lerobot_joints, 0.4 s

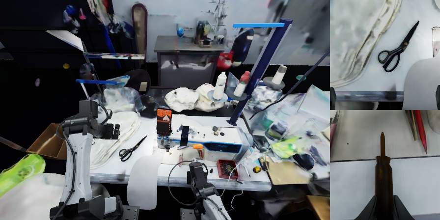R joints 17 38 13 -27 14 14, 208 -191 43, 64 -6 -76, -5 -100 4, 16. L joints 13 76 98 -83 5 11, 273 258 311, 50 2 -87, 2 -100 -1, 98. Camera -120 -37 882, 70 4 -71, 5 -100 0
{"right_j1.pos": 16.6, "right_j2.pos": 37.7, "right_j3.pos": 12.9, "right_j4.pos": -27.2, "right_j5.pos": 14.0, "right_j6.pos": 13.8, "right_grip.pos": 16, "left_j1.pos": 12.9, "left_j2.pos": 75.9, "left_j3.pos": 98.1, "left_j4.pos": -83.0, "left_j5.pos": 4.9, "left_j6.pos": 10.6, "left_grip.pos": 100}

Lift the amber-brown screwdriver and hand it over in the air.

{"right_j1.pos": 38.3, "right_j2.pos": 21.6, "right_j3.pos": 11.1, "right_j4.pos": -27.4, "right_j5.pos": 20.7, "right_j6.pos": -4.1, "right_grip.pos": 11, "left_j1.pos": 12.9, "left_j2.pos": 75.9, "left_j3.pos": 98.1, "left_j4.pos": -83.0, "left_j5.pos": 4.9, "left_j6.pos": 10.6, "left_grip.pos": 100}
